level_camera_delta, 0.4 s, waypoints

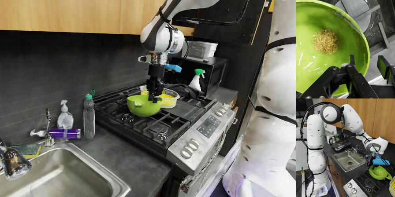R 58 333 791, -1 98 -20, 41 -17 -90, 44. Camera 522, 4 38 92, 99 -11 0

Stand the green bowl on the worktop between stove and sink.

R498524490500503499499
